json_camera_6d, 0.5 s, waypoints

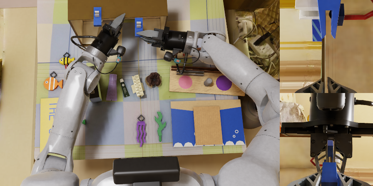R 0 -196 944, -98 -19 4, 0 -22 -97, 12. L -61 -265 958, 51 -84 18, 1 21 98, 3. Camera 1116, 0 -22 -98
{"right": {"position": [0.000, -0.196, 0.944], "rotation": [-0.197, 0.955, -0.221, 0.000, -0.225, -0.974], "gripper": 0.012}, "left": {"position": [-0.061, -0.265, 0.958], "rotation": [0.860, 0.498, -0.112, 0.005, 0.211, 0.977], "gripper": 0.003}}

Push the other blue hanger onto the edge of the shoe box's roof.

{"right": {"position": [0.001, -0.204, 0.945], "rotation": [-0.198, 0.956, -0.216, 0.000, -0.221, -0.975], "gripper": 0.000}, "left": {"position": [-0.061, -0.265, 0.958], "rotation": [0.859, 0.499, -0.112, 0.004, 0.212, 0.977], "gripper": 0.000}}
